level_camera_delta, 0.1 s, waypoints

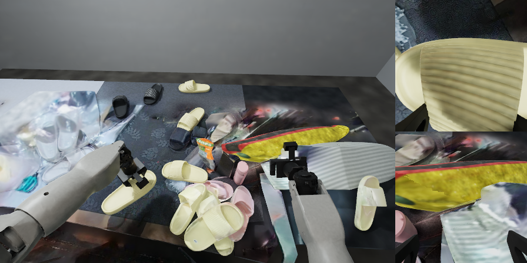R 350 694 444, 8 59 80, 99 -13 -1, 89. L -280 802 415, 6 100 -2, -70 3 -71, 62. Base. Camera 989, -1 75 66, 100 1 0

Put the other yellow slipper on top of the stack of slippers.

R500501500500500500500 L545494495499511499493 B499500500
